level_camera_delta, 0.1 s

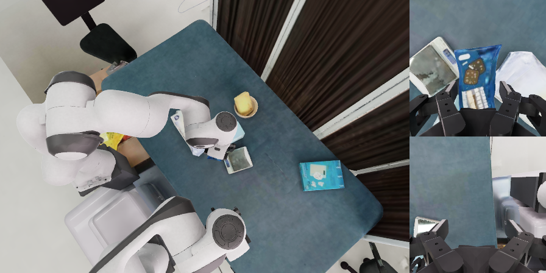R 42 874 -42, -2 100 1, -85 -1 -52, 85. L 55 1070 263, -3 100 -1, -95 -3 31, 62. Camera 1189, 0 96 28, 100 0 0

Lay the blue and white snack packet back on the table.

L467496517501500497499
